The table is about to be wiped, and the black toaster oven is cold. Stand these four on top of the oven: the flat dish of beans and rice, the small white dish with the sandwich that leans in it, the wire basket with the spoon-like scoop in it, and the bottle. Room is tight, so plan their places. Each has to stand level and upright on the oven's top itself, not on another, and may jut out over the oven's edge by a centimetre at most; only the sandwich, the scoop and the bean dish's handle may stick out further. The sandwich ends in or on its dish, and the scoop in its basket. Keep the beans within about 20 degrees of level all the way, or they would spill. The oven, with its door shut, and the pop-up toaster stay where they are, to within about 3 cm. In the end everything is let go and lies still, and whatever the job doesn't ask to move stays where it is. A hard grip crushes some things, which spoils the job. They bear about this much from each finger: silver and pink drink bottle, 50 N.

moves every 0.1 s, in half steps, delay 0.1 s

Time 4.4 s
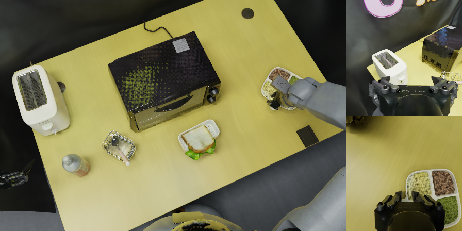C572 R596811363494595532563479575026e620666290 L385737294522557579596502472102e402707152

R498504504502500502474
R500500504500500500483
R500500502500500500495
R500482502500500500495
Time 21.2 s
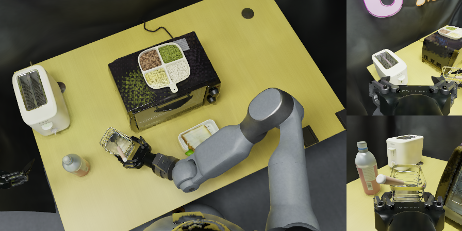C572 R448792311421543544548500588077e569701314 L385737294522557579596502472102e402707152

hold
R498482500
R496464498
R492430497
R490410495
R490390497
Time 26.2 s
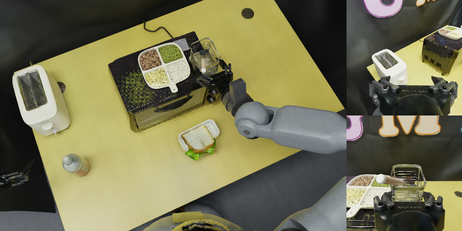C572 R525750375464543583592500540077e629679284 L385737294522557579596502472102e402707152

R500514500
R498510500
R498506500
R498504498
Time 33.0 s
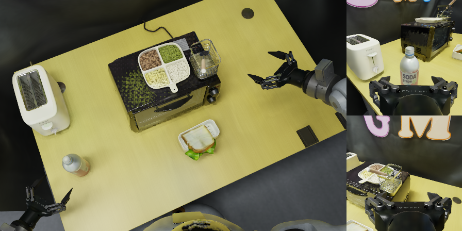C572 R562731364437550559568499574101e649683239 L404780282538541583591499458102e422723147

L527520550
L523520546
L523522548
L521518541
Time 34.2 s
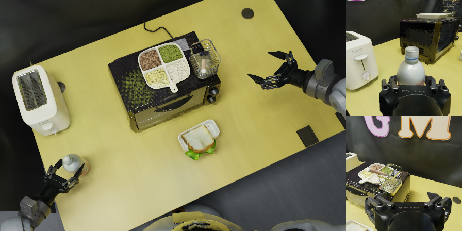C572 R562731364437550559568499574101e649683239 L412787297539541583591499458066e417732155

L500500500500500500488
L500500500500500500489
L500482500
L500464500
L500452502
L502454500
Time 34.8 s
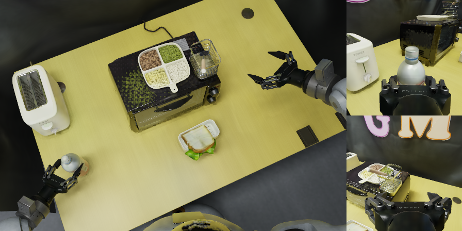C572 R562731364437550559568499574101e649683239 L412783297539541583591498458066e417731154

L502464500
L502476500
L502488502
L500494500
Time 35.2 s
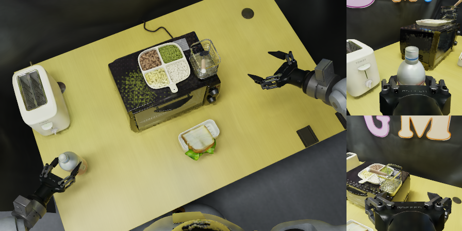C572 R562731364437550559568499574101e649683239 L412777297539541583591499458065e417729153

hold
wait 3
L503488514500502500490
L506478528500504500490
L512456555502508500490
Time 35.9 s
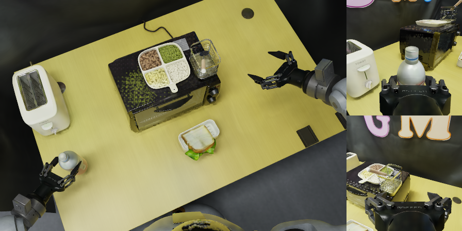C572 R562731364437550559568499574101e649683239 L413775300540541582590498457065e413730156

L517444571502510500490
L521434582502512500490
L521434584502514500490
L523434586502514502490
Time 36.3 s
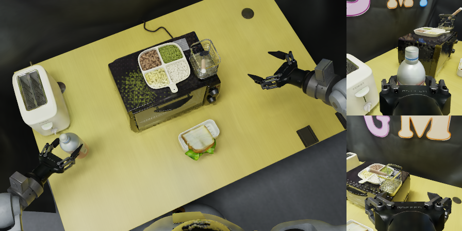C572 R562731364437550559568499574101e649683239 L417763315547541578586498449065e400732168

L523436586500512502490
L527438584500510500490
L529438584500510500490
L533442582500512500490e424446595
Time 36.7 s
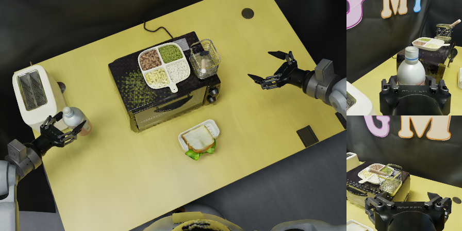C572 R562731364437550559568499574101e649683239 L422751330552541575582498443065e387730184

L533442582500512500490e424426597
L535450580500510502490
L537450581500508502490
L538458571500508502490e452390587
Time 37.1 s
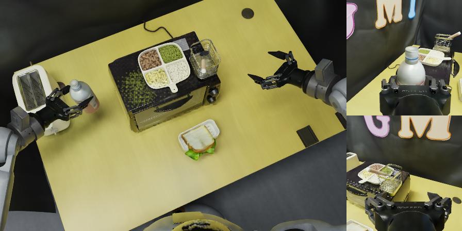C572 R562731364437550559568499574101e649683239 L431738348559540570577498436065e372714206

L532464560500506502490e459360578
L527476552498504502490
L527476550498504502490
L541472555500504500490e521594576
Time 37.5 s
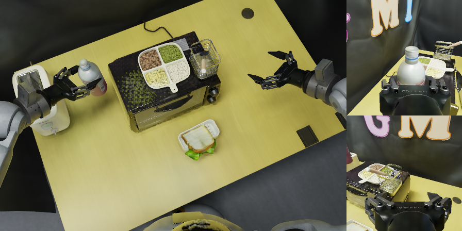C572 R562731364437550559568499574101e649683239 L437732358561541567574499433065e367700220

L549460555502506496490
L545466551
L547472551500504500490
L551474547e519510571
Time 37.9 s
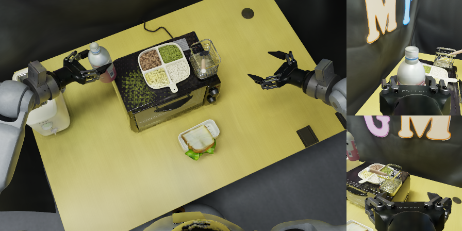C572 R562731364437550559568499574101e649683239 L448725369564541565572499430065e373715236

L553474546502502498490e516496565
L555480544500502500490
L560484540500504500490
L560482540
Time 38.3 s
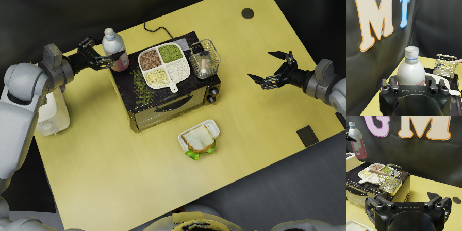C572 R562731364437550559568499574101e649683239 L459720377566541563570499428065e377716249

L560488538e513472553
L564492534e513468553
L564494532
L568494530
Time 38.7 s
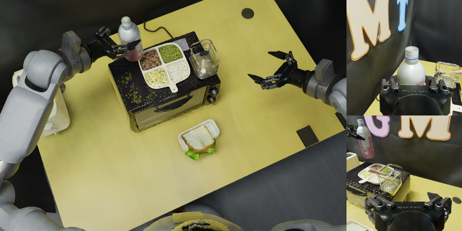C572 R562731364437550559568499574101e649683239 L470718384565541564570499429065e380713259

L570496527e525480552
L568498526e525478550
L568500528
L568500528
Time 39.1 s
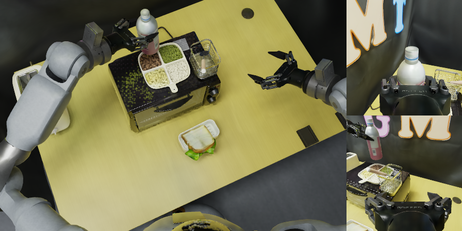C572 R562731364437550559568499574101e649683239 L485717390566540564570499429065e386711270

L566502528
L566506528e535484546
L568508528e535478546
L566512528
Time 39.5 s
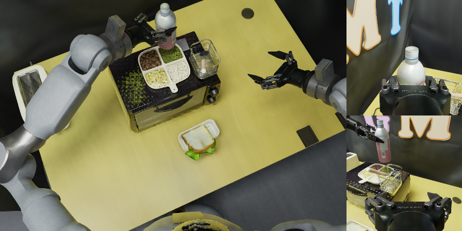C572 R562731364437550559568499574101e649683239 L499718395566541564570499428065e393711279

L566518528
L549518521
L545524523e524480528
L544530527e526474528
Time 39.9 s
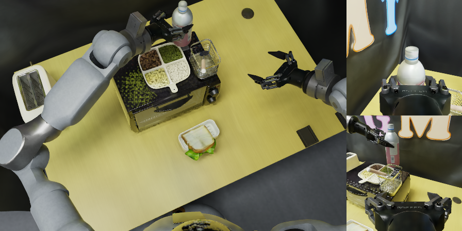C572 R562731364437550559568499574101e649683239 L509721399566540563570498428065e400710285

L535526514
L521532509
L513534513
L520544507e509488511
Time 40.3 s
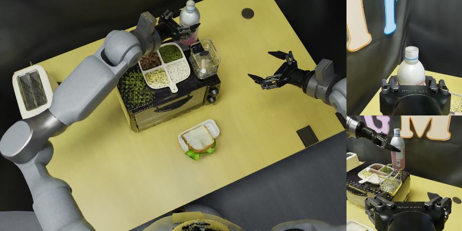C572 R562731364437550559568499574101e649683239 L516727402566540564570499428065e403707289

L514530505e503476508
L504520504
L498520504
L498524502
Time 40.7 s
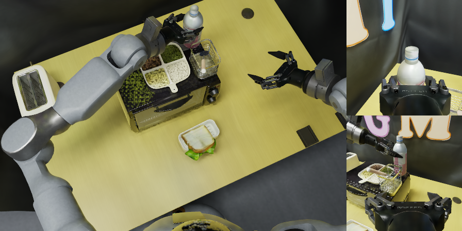C572 R562731364437550559568499574101e649683239 L518732402566540563570499428065e404706290

L498518502e498486502
L500512502e498480504
L496508504
L496508504
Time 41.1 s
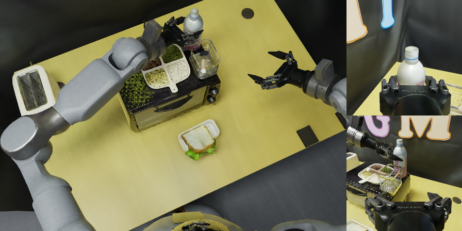C572 R562731364437550559568499574101e649683239 L518735402566541563570499428065e404705290

L496510504
L498512504
L498512502e500486504
L500508502e500484504
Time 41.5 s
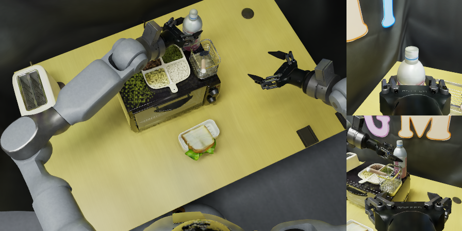C572 R562731364437550559568499574101e649683239 L518737402566540563570499428065e403705290

L498502502
L498502502
L496502502
L496502502
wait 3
L500502500500502500523
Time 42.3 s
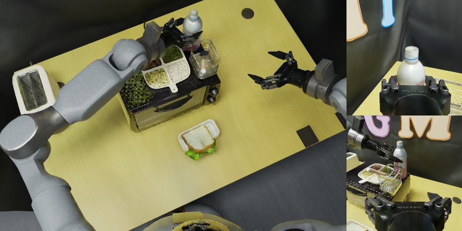C572 R562731364437550559568499574101e649683239 L518737403566540564570499428065e403703290

L500502500500502500523
L498500502500500500519
L500496502500500500506
hold
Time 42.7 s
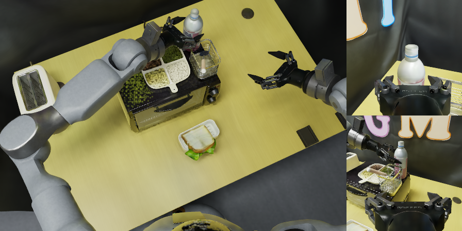C572 R562731364437550559568499574101e649683239 L517738403566541563570499428087e403703290

hold
hold
L491492487
L477484476
L462474463500500500512
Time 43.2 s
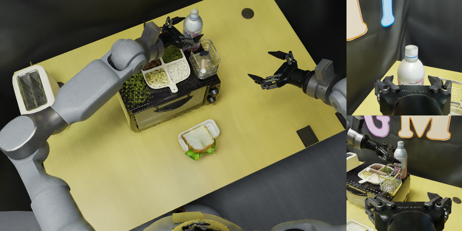C572 R562731364437550559568499574101e649683239 L515736401566541563570499428087e400702288

L457470455500500500512
L463472456500502500509
L473478458500502500505
L480482463
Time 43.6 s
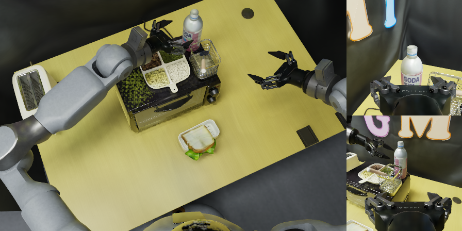C572 R562731364437550559568499574101e649683239 L507731393566541563570499428099e392700281

L484486469
L486490475e479478481
L489492479e481476485
L491496485
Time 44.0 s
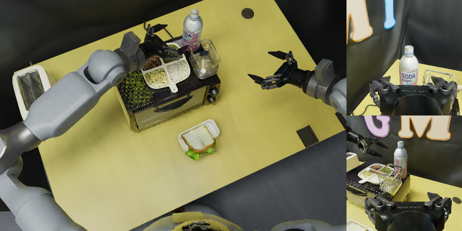C572 R562731364437550559568499574101e649683239 L503729388566541563569499428101e388698277

L495498486
L495498488
L495498490
L495498490
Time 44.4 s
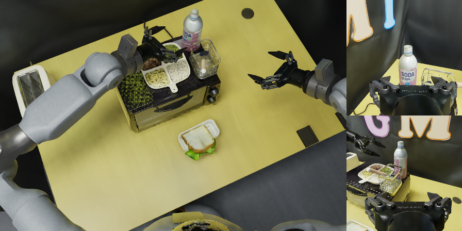C572 R562731364437550559568499574101e649683239 L502728386566541563569499428101e386696275

L495498492e492482493
L495498492e492478493
L496500494
L498502494
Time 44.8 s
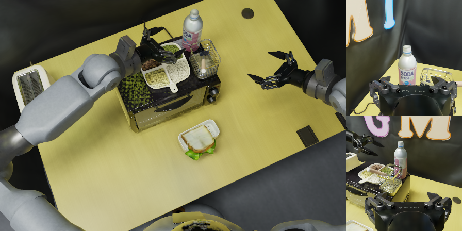C572 R562731364437550559568499574101e649683239 L501728385566541563569499428101e385694274

L500502496
hold
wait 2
L499508484502504498500
L500514468502506496500
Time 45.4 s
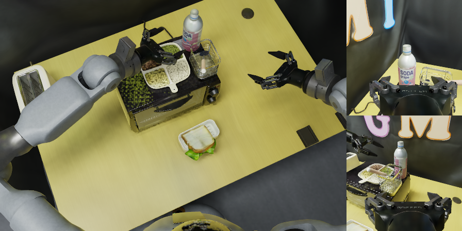C572 R562731364437550559568499574101e649683239 L501728383567540563569499427101e384694272

L501530446500510496500
L506532432502514496500
L504530436502512496500
L504530436502512496500
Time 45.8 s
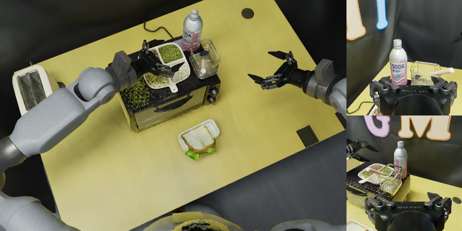C572 R562731364437550559568499574101e649683239 L501733372572537558563498423101e380695266

L506530432502512496500
L505534428500512498500
L507532428500510498500e482522461
L505532428502508498500e483522459
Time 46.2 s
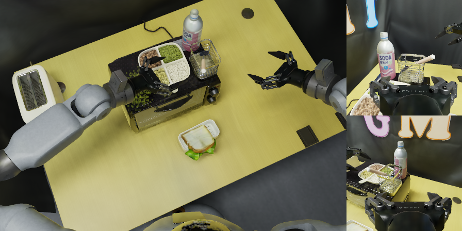C572 R562731364437550559568499574101e649683239 L502739359577535553557498418101e376697259

L507530428502508496500
L507528428500506498500
L505534428500504498500
L507532428
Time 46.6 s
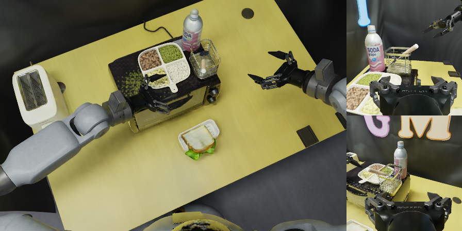C572 R562731364437550559568499574101e649683239 L502745346580532551554499416101e373699251

L505534428
L507530426
L505532428498500502500
L507534428496498502500e490510461
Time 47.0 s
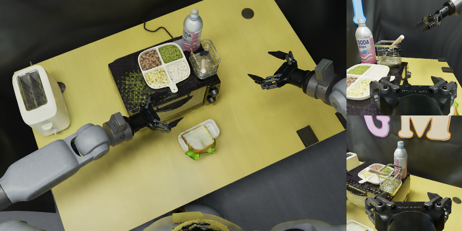C572 R562731364437550559568499574101e649683239 L502751333579533551555499416101e370699243

L507532428498494502500e492512461
L507530430498494502500
L506534432498496502500
L502546436496496502500
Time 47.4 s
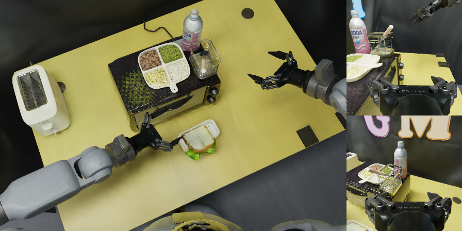C572 R562731364437550559568499574101e649683239 L502758320576535555558499419101e369701237

L500550440496496502500
L497556452
L495564460500502498500
L490570467
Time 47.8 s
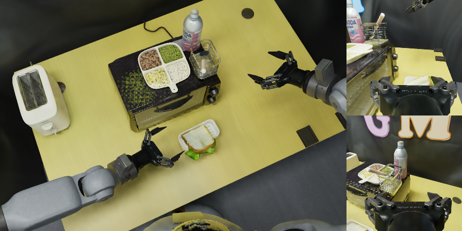C572 R562731364437550559568499574101e649683239 L502767311575535555560499420101e368702235

L489574479498504500500
L489576489500506498500
L486578495502508498500e508536503
L484582501500508500500e510540503
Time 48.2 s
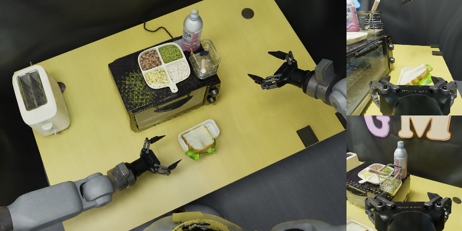C572 R562731364437550559568499574101e649683239 L500783306579533552556498417101e370707236

L483572511502508498500
L485560515502508498500
L487552511502506500500
L491542509502504500500
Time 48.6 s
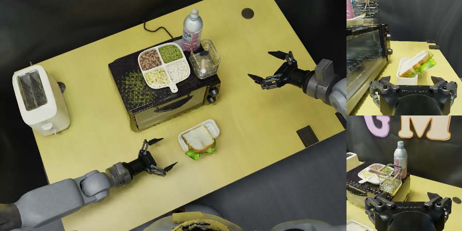C572 R562731364437550559568499574101e649683239 L498794308582531548551499414101e372712238

L494536506500504500500
L494528504500504498500
L496522504
L496520502500504500500
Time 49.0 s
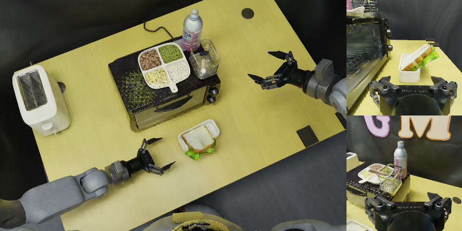C572 R562731364437550559568499574101e649683239 L497799309583530547549499413101e373715240

L500514502
L500512504
L502510502
L500510500
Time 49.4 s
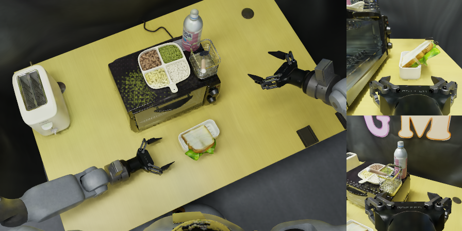C572 R562731364437550559568499574101e649683239 L496801310584530545548499412101e374716241

L500512500500502498500
L500510500
L500508500e502510494
L502504498e501508492
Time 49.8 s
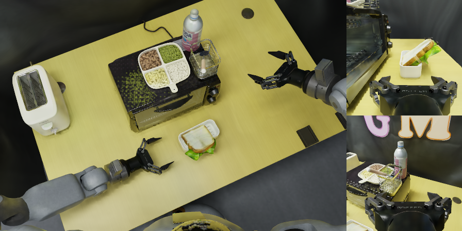C572 R562731364437550559568499574101e649683239 L496803310584529545547499412101e374718241

hold
hold
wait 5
L516506507
L531510516
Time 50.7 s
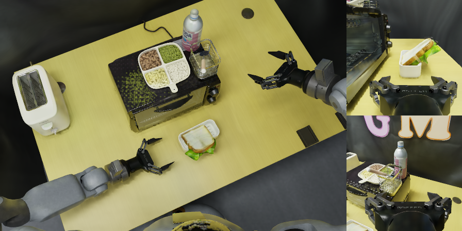C572 R562731364437550559568499574101e649683239 L497803310585529545547498412101e375719241

L548514525
L556518532
L548516527
L542514527
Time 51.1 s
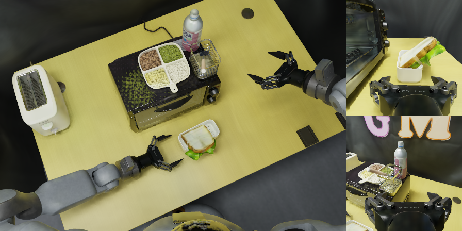C572 R562731364437550559568499574101e649683239 L508807315585529544547498412101e380727246

L540518529
L540512525e527536510
L527510520e520530501
L517508513
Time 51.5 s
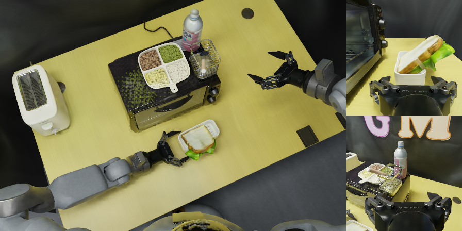C572 R562731364437550559568499574101e649683239 L515810319585529545547498412101e385733250

L515506511
L510504507500500500460
L502502506500500500460
L498500504500500500460
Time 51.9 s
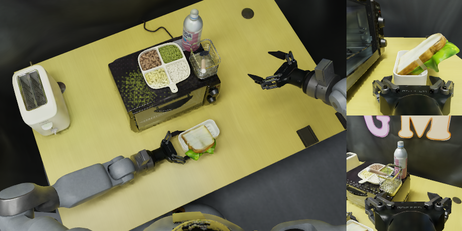C572 R562731364437550559568499574101e649683239 L518811320585529544547498412073e387735251

L498498502500500500460
L498498502500500500460
L500498502500500500460
L500480502
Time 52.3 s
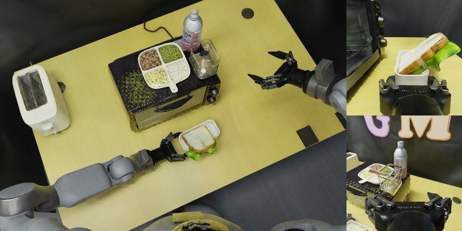C572 R562731364437550559568499574101e649683239 L518811320585529544547498412074e387735251

L498462502
L500450502
L502450502
L504460498
